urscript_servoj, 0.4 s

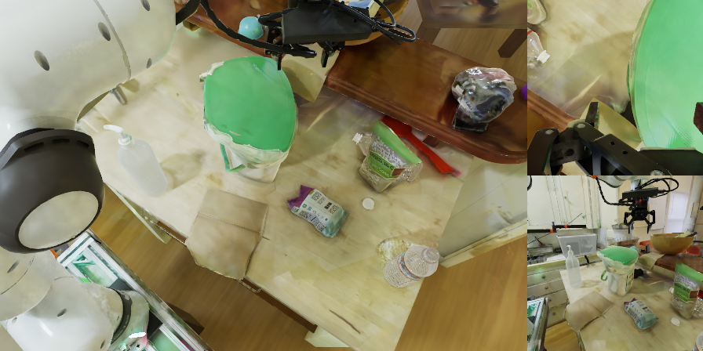R joints 1 12 -5 -83 1 96 -50, 623 -39 324, 0 0 -100, -70 71 0, 85. Camera 176 -306 840, 35 28 -89, 64 -77 1
servoj([0.0136, 0.2120, -0.0888, -1.4559, 0.0219, 1.6691, -0.8687])
rq_move(1)

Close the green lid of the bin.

halt
